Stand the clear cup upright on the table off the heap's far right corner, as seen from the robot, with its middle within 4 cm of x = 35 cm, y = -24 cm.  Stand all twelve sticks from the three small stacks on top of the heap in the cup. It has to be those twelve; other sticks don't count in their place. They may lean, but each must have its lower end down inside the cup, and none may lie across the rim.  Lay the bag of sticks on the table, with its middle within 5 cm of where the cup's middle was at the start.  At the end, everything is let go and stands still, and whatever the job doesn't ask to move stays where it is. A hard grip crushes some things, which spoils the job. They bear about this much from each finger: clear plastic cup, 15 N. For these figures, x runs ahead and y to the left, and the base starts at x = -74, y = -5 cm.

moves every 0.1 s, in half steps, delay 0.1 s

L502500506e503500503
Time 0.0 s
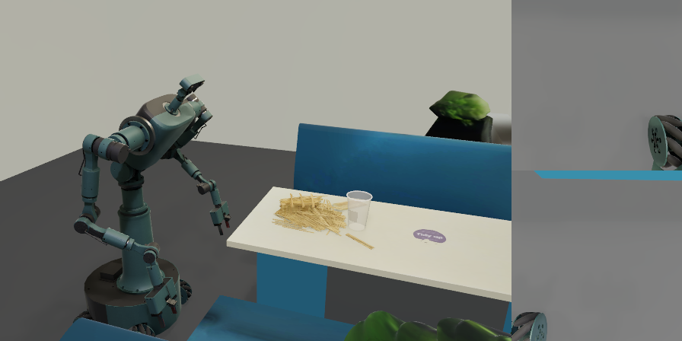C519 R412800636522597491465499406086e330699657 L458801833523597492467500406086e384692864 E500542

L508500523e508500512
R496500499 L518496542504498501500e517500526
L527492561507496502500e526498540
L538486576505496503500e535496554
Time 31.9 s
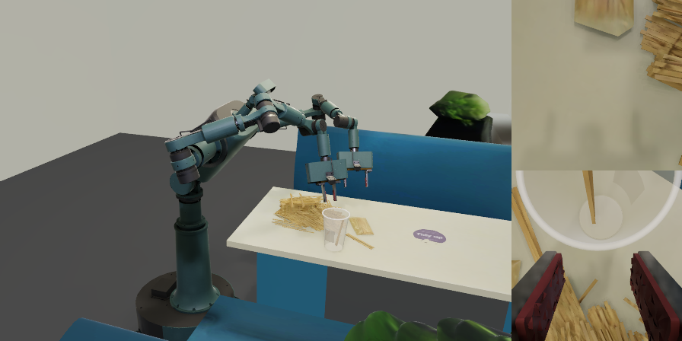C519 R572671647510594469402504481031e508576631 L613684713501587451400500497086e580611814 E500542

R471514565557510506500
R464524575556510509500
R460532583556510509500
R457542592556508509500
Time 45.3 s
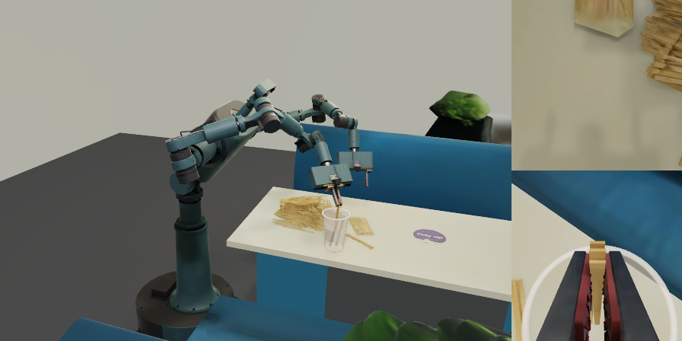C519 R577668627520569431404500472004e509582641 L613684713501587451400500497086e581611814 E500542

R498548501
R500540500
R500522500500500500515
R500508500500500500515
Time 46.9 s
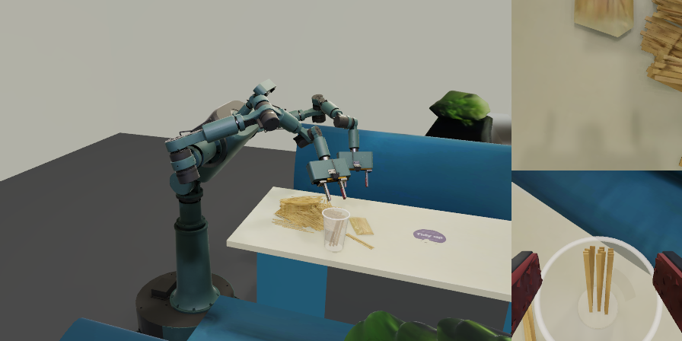C519 R576660631520569431404500473062e507579644 L613684713501587451400500497086e581611814 E500542

R496432512500500500516
R499456509
R499478503
R498496501
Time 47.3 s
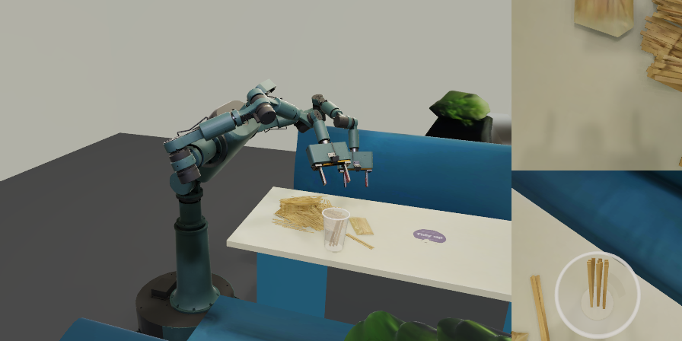C519 R575647634520569431404500473086e503574645 L613684713501587451400500497086e581611814 E500542

hold
hold
hold
hold
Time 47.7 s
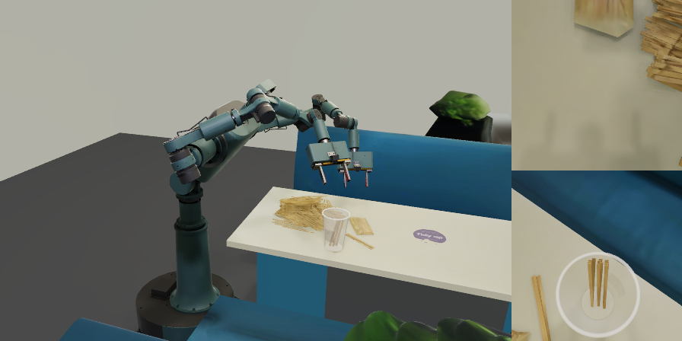C519 R575646634520569431404500473086e503574645 L613684713501587451400500497086e581611814 E500542

hold
hold
hold
hold
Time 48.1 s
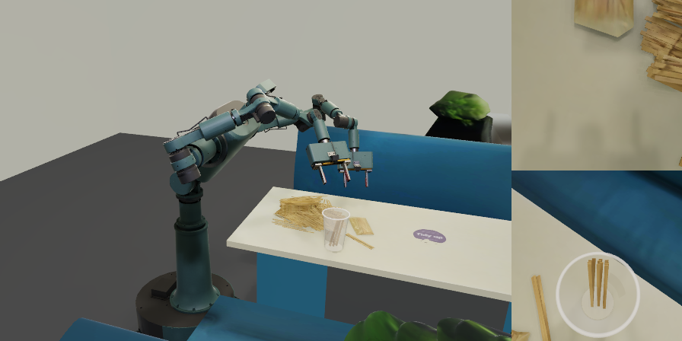C519 R575646634520569431404500473086e503574645 L613684713501587451400500497086e581611814 E500542

hold
hold
hold
hold
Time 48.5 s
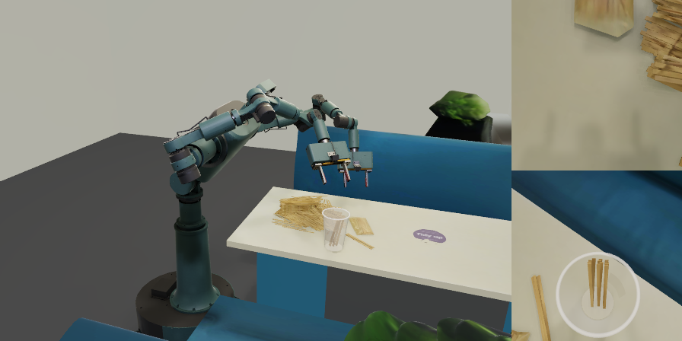C519 R575646634520569431404500473086e503574645 L613684713501587451400500497086e581611814 E500542

done
